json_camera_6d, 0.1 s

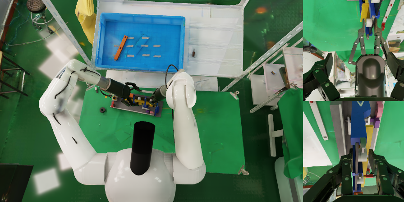R -3 -4 1227, -35 23 91, -19 93 -31, 27. L -75 -16 1113, 69 31 66, 16 -95 28, 88. Camera 1347, 1 -30 -95
{"right": {"position": [-0.003, -0.004, 1.227], "rotation": [0.916, 0.279, 0.288, -0.188, 0.933, -0.306], "gripper": 0.027}, "left": {"position": [-0.075, -0.016, 1.113], "rotation": [-0.709, 0.092, 0.699, 0.155, -0.947, 0.282], "gripper": 0.088}}

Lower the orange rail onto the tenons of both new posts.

{"right": {"position": [-0.002, -0.011, 1.209], "rotation": [0.916, 0.280, 0.289, -0.189, 0.934, -0.304], "gripper": 0.027}, "left": {"position": [-0.075, -0.016, 1.113], "rotation": [-0.709, 0.091, 0.699, 0.156, -0.947, 0.282], "gripper": 0.089}}
